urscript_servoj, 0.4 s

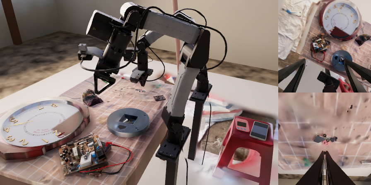R joints 21 108 73 -56 0 -69, 311 -112 31, -2 0 -100, 100 0 -2, 7. L joints 41 77 97 -84 6 11, 222 394 296, 41 20 -89, 47 -88 2, 98. Camera -200 939 644, 39 -77 -50, -89 -45 -1
servoj([0.3624, 1.8858, 1.2734, -0.9786, -0.0006, -1.2127]) # right
rq_move(237) # right
servoj([0.7083, 1.3383, 1.6963, -1.4651, 0.1106, 0.1856]) # left
rq_move(0) # left

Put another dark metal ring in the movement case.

servoj([0.4776, 1.6706, 1.1337, -1.0373, -0.0007, -1.0624]) # right
rq_move(246) # right
